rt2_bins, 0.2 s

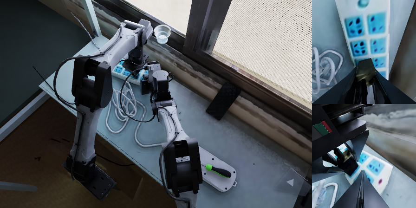R 447 313 45, 38 83 -41, 84 -49 -23, 0. L 438 354 61, 0 10 -99, 99 10 1, 34. Camera 82 -29 798, 35 26 -90, 61 -80 0

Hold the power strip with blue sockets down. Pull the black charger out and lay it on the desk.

0 128 128 128 128 128 128 255 129 129 131 130 124 129 255
